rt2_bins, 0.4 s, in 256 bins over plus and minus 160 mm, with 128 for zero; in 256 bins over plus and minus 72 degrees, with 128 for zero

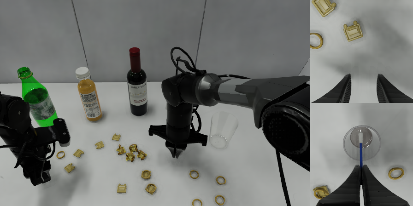R 341 -84 44, -4 -1 -100, -26 -97 2, 1. L 276 250 50, -2 1 -100, -87 -49 1, 30. Camera -8 -31 561, 72 1 -69, 1 -100 0

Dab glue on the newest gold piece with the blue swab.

0 128 128 127 128 128 128 255 128 128 128 128 128 128 179
